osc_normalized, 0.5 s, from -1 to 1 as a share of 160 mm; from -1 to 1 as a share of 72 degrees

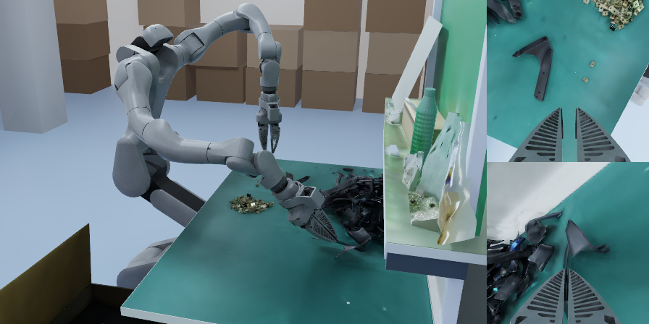R 733 -308 51, 60 31 -74, -21 -83 -51, 3. L 364 234 116, 1 0 -100, -87 -50 0, 24. Camera 964 -1733 812, -32 88 -34, 94 34 0

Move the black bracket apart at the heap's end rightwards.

[-0.563, -0.471, 0.063, 0.001, -0.001, -0.001, 1.00, 0.000, 0.000, 0.000, 0.000, 0.000, 0.000, 0.58]
